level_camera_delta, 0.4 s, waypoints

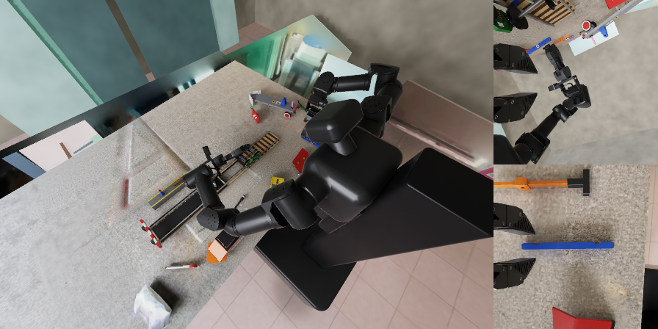R 368 952 811, -1 100 0, -63 0 -78, 38. L -15 816 597, 87 -14 47, 9 -90 -43, 30. Camera 996, -1 85 52, 100 1 0

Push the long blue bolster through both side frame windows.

R501527499500500499499 L500500500500500500501
